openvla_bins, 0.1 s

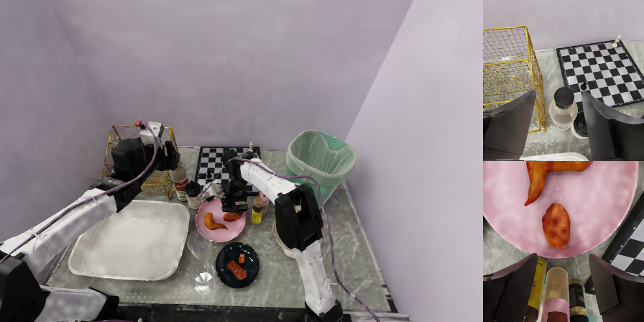R -25 174 846, -33 71 62, -32 -71 63, 70. L -255 -29 748, 19 -55 82, 98 16 -12, 61. Camera 803, 2 -70 -71

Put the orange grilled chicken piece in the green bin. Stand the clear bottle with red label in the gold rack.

128 128 128 127 128 128 205 128 128 128 128 128 128 182
